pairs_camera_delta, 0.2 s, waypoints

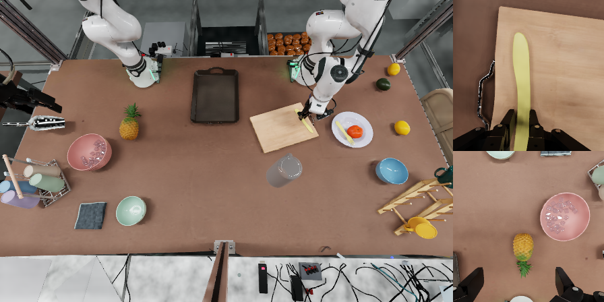R -575 -128 558, 1 22 97, -100 4 1, 89. L 442 -196 1012, 0 31 95, -91 40 -13, 22. Camera 930, -2 -33 -94

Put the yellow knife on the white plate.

R: grip=+1 | L: position x=+8 y=-18 z=-54 rotation rx=-0.7 ry=+0.2 rz=+0.0 grip=-22
